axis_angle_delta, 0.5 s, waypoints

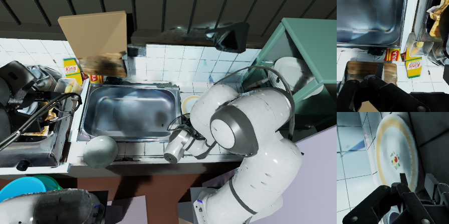R 444 -236 136, 77 -43 -47, -41 24 -88, 35. L 352 369 516, 51 2 -86, -3 100 1, 88. Camera 1 -3 1054, 48 -10 -87, -4 -100 9

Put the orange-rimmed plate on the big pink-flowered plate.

right position: 3.2 -1.6 -1.1; rotation: -0.18 -0.03 -0.98 0.5; gripper: 3.5
left gripper: 8.9
